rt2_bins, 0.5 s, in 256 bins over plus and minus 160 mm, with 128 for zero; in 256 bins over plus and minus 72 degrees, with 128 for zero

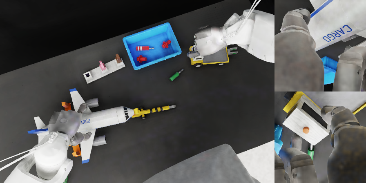R 504 -283 70, 25 -7 -97, -27 -96 0, 44, tips -47 -72 198, -42 -125 197, -19 -80 96, 0 -82 92, 20 -87 81. L 389 203 116, -2 -13 -99, 99 -14 0, 73, tips -53 61 200, -52 145 200, -17 78 100, 1 80 93, 21 83 84. Camera 256 60 998, 19 -7 -98, -35 -94 0

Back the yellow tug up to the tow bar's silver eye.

0 128 128 122 128 128 129 129 128 128 128 128 128 128 128 128 128 128 128 128 128 128 128 128 128 128 128 128 128 55 128 128 128 128 128 128 128 128 128 128 128 128 128 128 128
